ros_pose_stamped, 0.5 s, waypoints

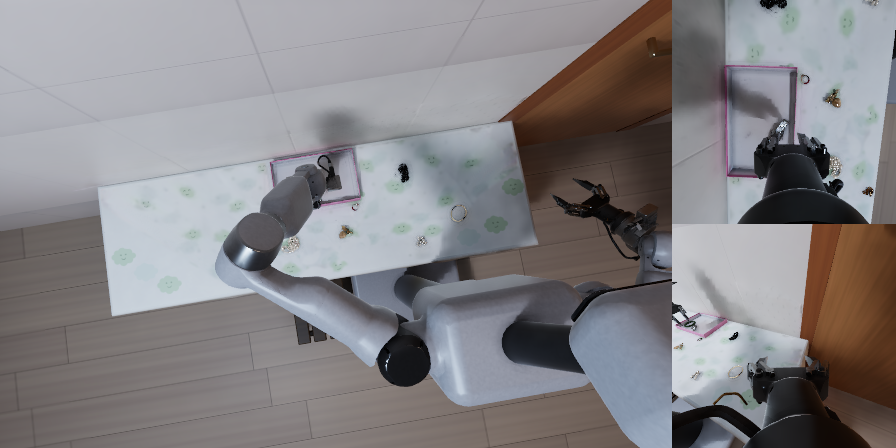R 288 -438 231, 71 33 -62, 40 -92 -3, 88. L 407 341 70, 0 1 -100, -100 -5 0, 42. Camera 212 297 1284, 8 -2 -100, -17 -99 0
right_pose: {position: {x: 0.2880, y: -0.4378, z: 0.2307}, orientation: {x: -0.882, y: -0.175, z: -0.426, w: 0.103}}
right_gripper: {position: 0.0878}
left_pose: {position: {x: 0.4066, y: 0.3407, z: 0.0697}, orientation: {x: -0.723, y: 0.690, z: 0.003, w: 0.003}}
left_gripper: {position: 0.0422}

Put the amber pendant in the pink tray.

left_pose: {position: {x: 0.2710, y: 0.2578, z: 0.0511}, orientation: {x: -0.875, y: 0.485, z: 0.002, w: 0.001}}
left_gripper: {position: 0.0416}
